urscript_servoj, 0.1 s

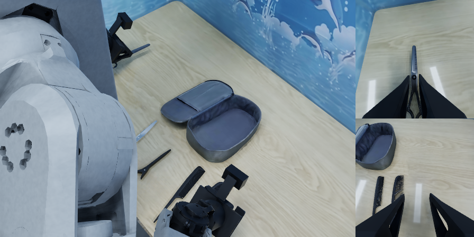R joints 44 -48 15 134 -46 -24 -35, 286 -218 84, 69 12 -71, 15 -99 -2, 49. L joints -31 29 2 -117 26 38 -6, 419 337 46, 72 -3 -69, -12 -99 -8, 18. Camera -72 -476 948, 39 47 -79, 77 -64 0
servoj([0.7617, -0.8309, 0.2684, 2.3437, -0.7952, -0.4177, -0.6086]) # right
rq_move(116) # right
servoj([-0.5484, 0.5134, 0.0401, -2.0360, 0.4497, 0.6596, -0.1036]) # left
rq_move(205) # left

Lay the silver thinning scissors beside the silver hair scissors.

rq_move(114) # right
servoj([-0.5698, 0.5038, 0.0319, -2.0621, 0.4449, 0.6588, -0.1241]) # left
rq_move(229) # left
